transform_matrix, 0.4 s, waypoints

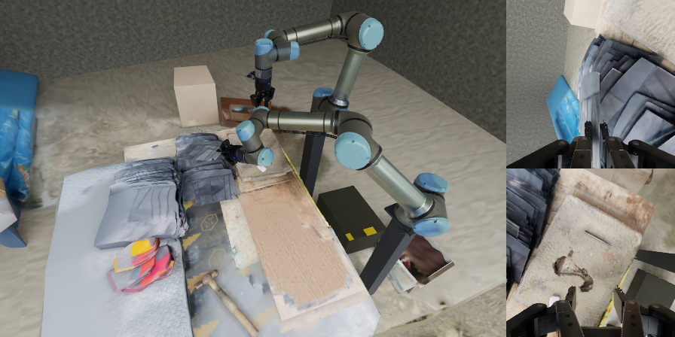R 433 -287 281, 0 0 -100, -95 -31 0, 48. L 689 -205 152, 38 -82 -43, -18 39 -90, 11. Camera 959 823 1057, -28 -66 -70, -92 40 0
right matrix: 0.312 -0.950 -0.001 0.433 -0.950 -0.312 -0.002 -0.287 0.002 0.002 -1.000 0.281; gripper: 0.048
left matrix: -0.907 -0.181 0.380 0.689 -0.421 0.389 -0.819 -0.205 0.001 -0.903 -0.429 0.152; gripper: 0.011

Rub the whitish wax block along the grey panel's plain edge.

right matrix: 0.312 -0.950 0.000 0.433 -0.950 -0.312 -0.003 -0.287 0.003 0.001 -1.000 0.281
left matrix: -0.907 -0.179 0.381 0.686 -0.421 0.383 -0.822 -0.198 0.001 -0.906 -0.423 0.132; gripper: 0.034
